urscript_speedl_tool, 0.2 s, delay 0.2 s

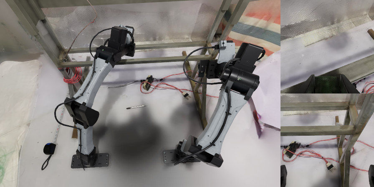R 287 488 436, -3 57 82, 100 0 4, 98. L -66 561 640, 25 52 82, 96 1 -29, 30. Camera 927, -1 85 52, 100 2 0

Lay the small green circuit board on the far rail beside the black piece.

speedl(in_tool([0.000, 0.000, 0.000, 0.00, 0.00, 0.00]), a=5) # right
rq_move(0) # right
speedl(in_tool([0.000, 0.000, 0.000, 0.00, 0.00, 0.00]), a=5) # left
rq_move(255) # left
